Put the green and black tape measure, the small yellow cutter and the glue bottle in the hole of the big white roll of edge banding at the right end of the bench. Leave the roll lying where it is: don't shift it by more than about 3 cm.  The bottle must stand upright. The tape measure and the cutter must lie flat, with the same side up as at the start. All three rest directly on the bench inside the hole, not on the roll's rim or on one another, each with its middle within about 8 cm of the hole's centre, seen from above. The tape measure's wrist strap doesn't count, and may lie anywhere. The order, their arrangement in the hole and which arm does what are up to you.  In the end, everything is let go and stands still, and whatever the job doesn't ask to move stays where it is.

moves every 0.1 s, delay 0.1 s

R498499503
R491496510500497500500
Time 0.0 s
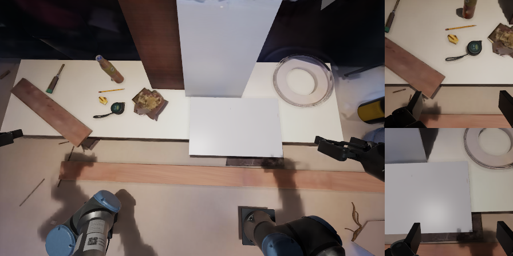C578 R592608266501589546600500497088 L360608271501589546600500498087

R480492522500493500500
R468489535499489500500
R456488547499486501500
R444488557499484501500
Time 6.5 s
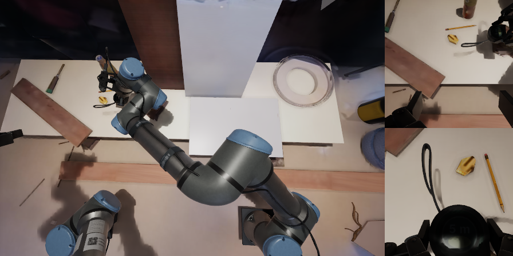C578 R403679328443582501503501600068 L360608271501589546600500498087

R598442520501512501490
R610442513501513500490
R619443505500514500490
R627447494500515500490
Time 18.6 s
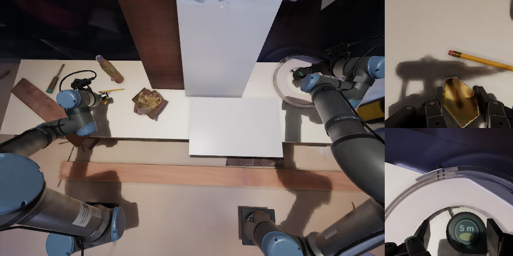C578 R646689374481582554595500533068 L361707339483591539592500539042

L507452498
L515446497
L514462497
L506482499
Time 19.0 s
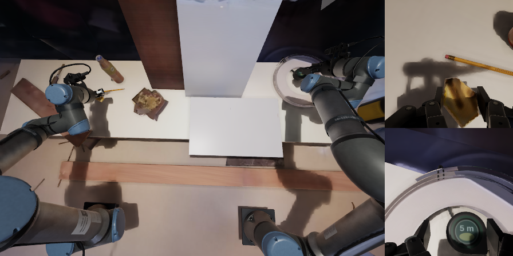C578 R646689374481582554595500533068 L364693338484591538592500539038

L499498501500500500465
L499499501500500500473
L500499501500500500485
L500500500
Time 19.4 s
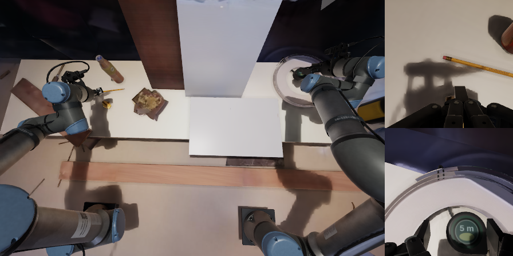C578 R646689374481582554595500533068 L365691338483591539592500539000

hold
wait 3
L501503497497500499540
L502506495495500498540
L503507494494500497540
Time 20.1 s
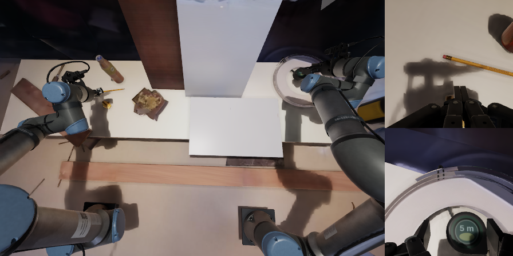C578 R646689374481582554595500533068 L365691337484592537592500539009

L501505496497500498540
L501505497497500499539
L501505497497500499526
L502506496495500498512
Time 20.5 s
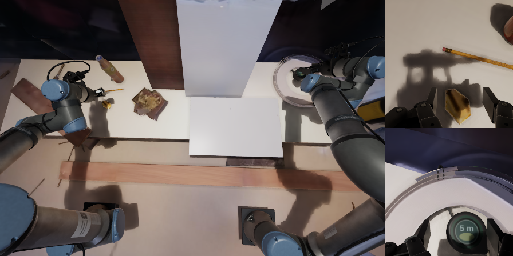C578 R646689374481582554595500533068 L366693336486594533592500539062

L502505496496500498500
L501504497497500499500
L501504497497500499500
L501503497497500499500
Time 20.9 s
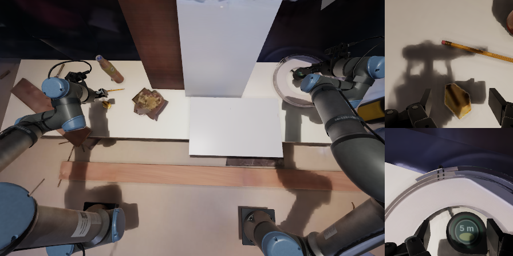C578 R646689374481582554595500533068 L366695334488595528592500539068

L501503497497500499500
L501503498498500499500
L501503499498500499500
L500503499
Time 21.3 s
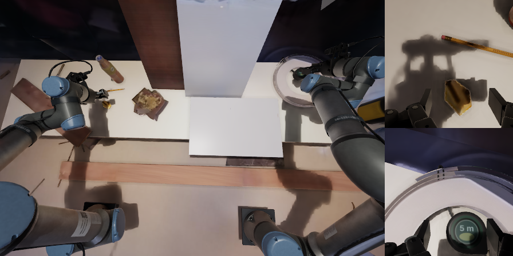C578 R646689374481582554595500533068 L367696333489596525592500539068

L500502498498500499500
L500502498
L501502498498501499500
L500502499498501500500
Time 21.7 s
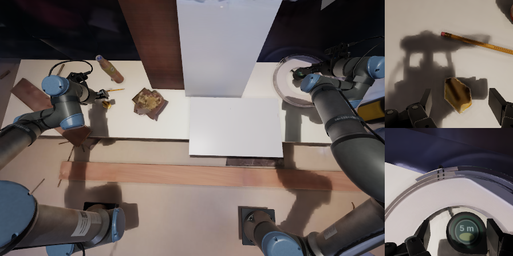C578 R646689374481582554595500533068 L367697333491597523592500539068

L501503498
L500503498498500499500
L501503498
L501503498498500499500
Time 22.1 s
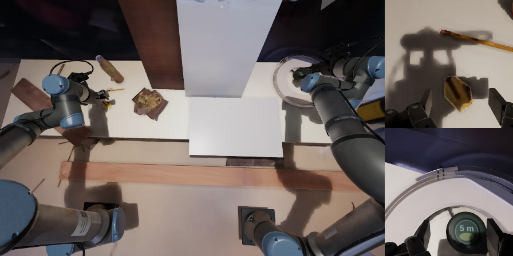C578 R646689374481582554595500533068 L367697332491597521593500538068

L501502499498500500500
L501502499
hold
hold
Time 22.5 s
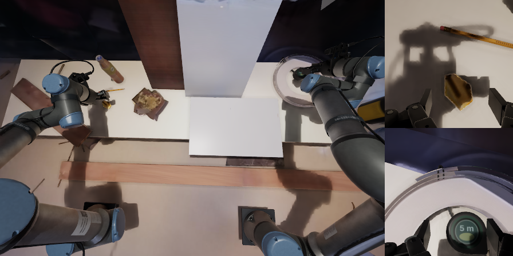C578 R646689374481582554595500533068 L367698331492598519593500538068

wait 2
L500506500
L500511500
L500516499
L500516499
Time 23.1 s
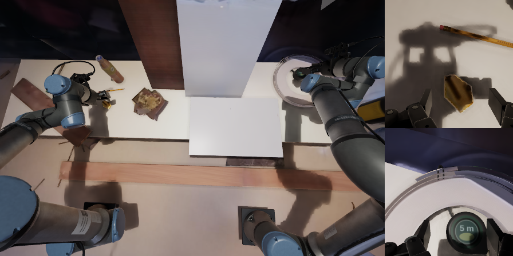C578 R646689374481582554595500533068 L367700332492598519593500538068

L500517499
L500517499
L500515499
L500512499
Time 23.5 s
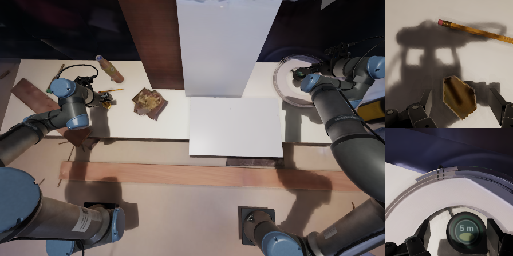C578 R646689374481582554595500533068 L367706331492598519593500538068

L500507500500501499460
L500505499500501499460
L500502499500501500460
L500502499500500500460
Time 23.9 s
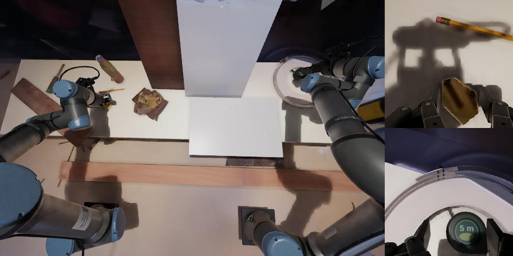C578 R646689374481582554595500533068 L367708332493598519593500537046

L500501499499500500460
L500501499499500500460
L500486499499500500460
L500471499
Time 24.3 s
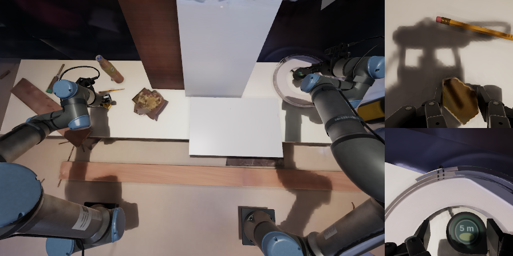C578 R646689374481582554595500533068 L367708331492598519593500537042

L508453498
L515447497
L513463497
L505482499
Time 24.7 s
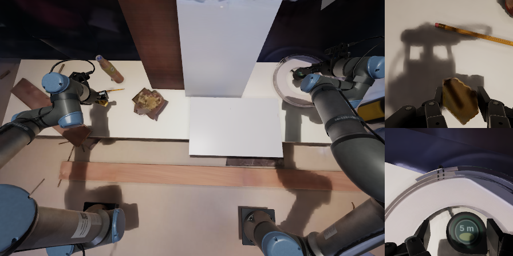C578 R646689374481582554595500533068 L371694330493598518593500537042

hold
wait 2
L511500500500502500490
L542502501500508500490
L586506498500516500490
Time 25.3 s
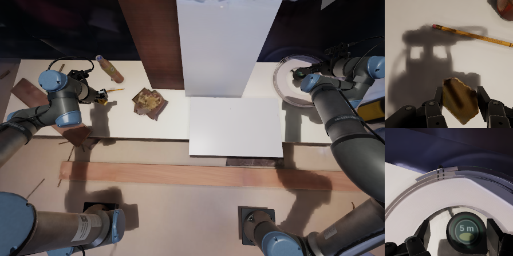C578 R646689374481582554595500533068 L374692330493598519593500536042

L626509490501524500490
L650511476501529500490
L602508480500520500490
L603509469499521500490
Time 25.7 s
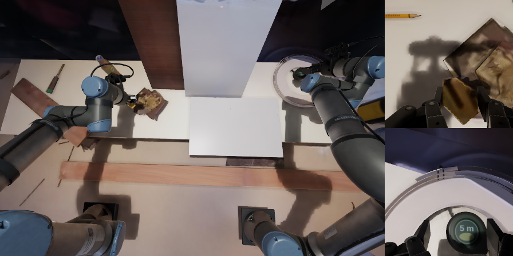C578 R646689374481582554595500533068 L416694326498598521600500508042

L608509458500522500490
L598508460500520500490
L580507459500517500490
L566506460500515500490
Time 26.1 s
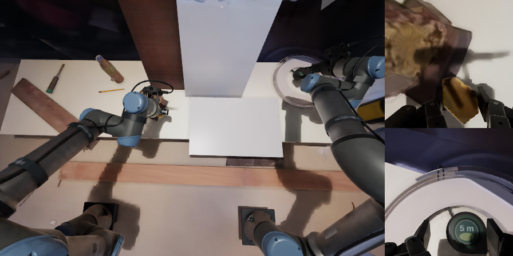C578 R646689374481582554595500533068 L450697314503598521599500484042

L569506458500515500490
L531503481500507500490
L508502495
hold
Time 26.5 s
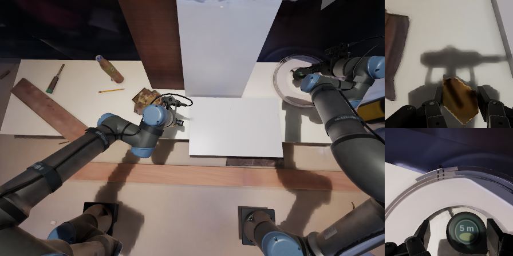C578 R646689374481582554595500533068 L468698303506598520596500470042

hold
hold
L500506500
L500511500
L500515500
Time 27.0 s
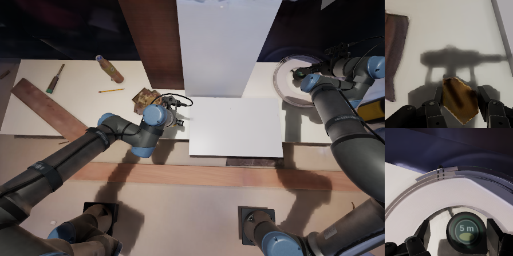C578 R646689374481582554595500533068 L468699303506598520595500470042

L499516499
L499516499
L499516499
L500513500
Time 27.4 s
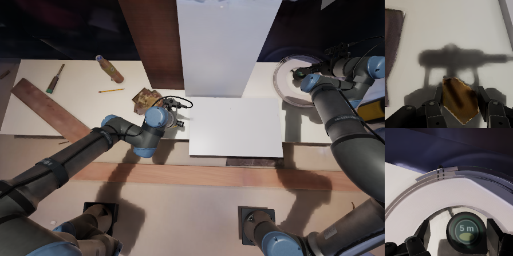C578 R646689374481582554595500533068 L468705303506598520595500470042

L500511500
L500507500
L500505499
L500503499500500500514
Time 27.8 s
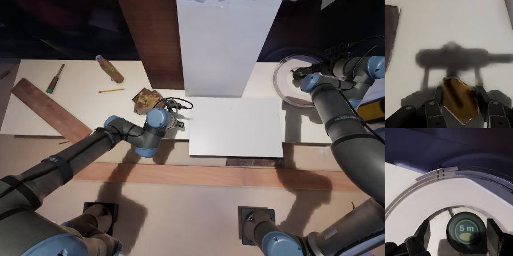C578 R646689374481582554595500533068 L468708303506598520595500470042

L500502499500500500514
L500501499500500500514
L500501499500500500507
L500486499
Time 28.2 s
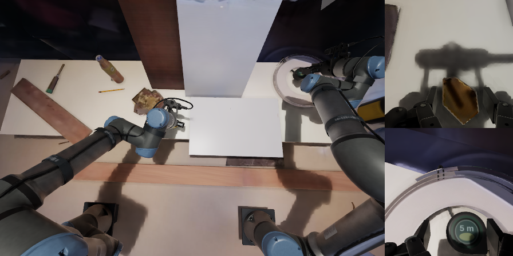C578 R646689374481582554595500533068 L468708303506598520595500470056

L500470500
L494452505500500500532
L488446511500500500532
L489462510500500500530
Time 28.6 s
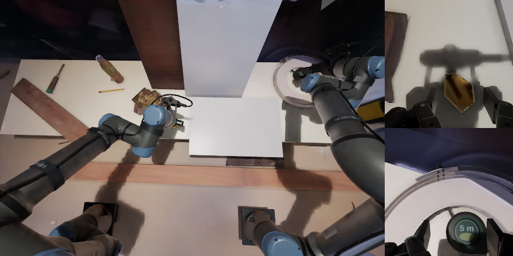C578 R646689374481582554595500533068 L467698304506598519595500470064

L495482505500500500516
hold
hold
hold
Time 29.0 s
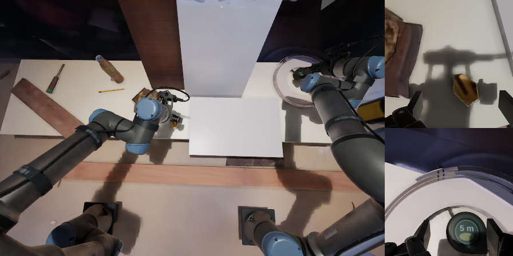C578 R646689374481582554595500533068 L465691305506598519595500470087

L499499503501499499500
L495500509503499499500
L490502519505497497500
L483504529507496497500
L477506537509495496500
L470505543512494495500
